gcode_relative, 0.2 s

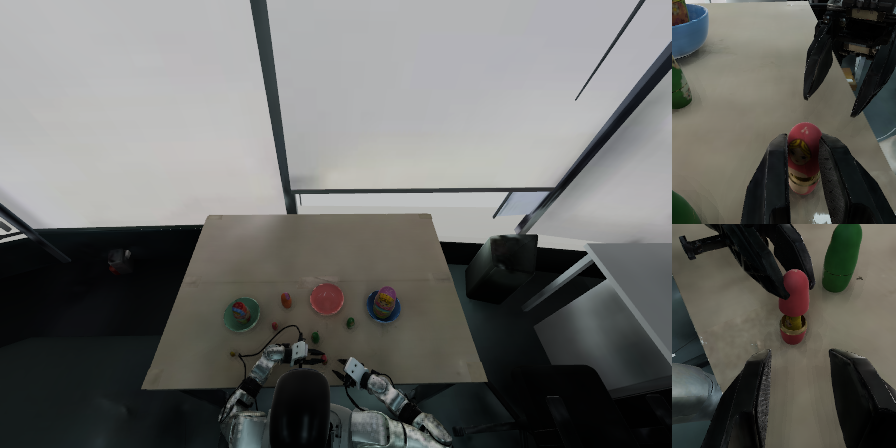R 191 -74 47, 46 78 -42, 86 -51 0, 33. L 219 -19 57, 1 -98 -21, -100 -2 2, 16. Camera -46 -45 1077, 65 -2 -76, -1 -100 2

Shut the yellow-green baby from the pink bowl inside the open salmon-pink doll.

T1 G91 G1 X1.4 Y0.0 Z0.0 A0.0 B0.0 C0.0 S33.4
T2 G91 G1 X0.4 Y0.0 Z-0.1 A-0.1 B0.1 C0.3 S9.4
